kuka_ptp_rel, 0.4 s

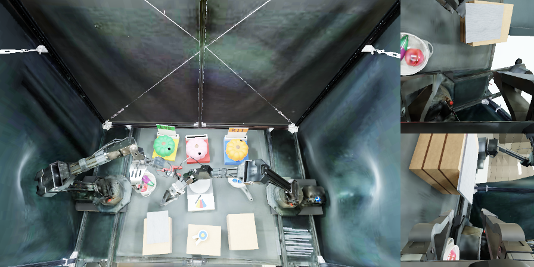R joints -10 42 -6 104 48 -36, -58 176 106, -61 75 -26, -15 21 97, 42. L joints 26 -24 21 -29 102 16, -4 263 273, -50 -3 -87, -86 -9 50, 65. Camera -227 4 1244, 44 0 -90, 1 -100 1

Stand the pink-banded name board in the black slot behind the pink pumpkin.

R: PTP_REL {A1 0.07, A2 -0.16, A3 0.22, A4 0.11, A5 -0.03, A6 -0.12}
R: GRIP(42.5)
L: PTP_REL {A1 -0.37, A2 0.04, A3 -0.13, A4 0.26, A5 -0.04, A6 -0.54}
L: GRIP(64.4)
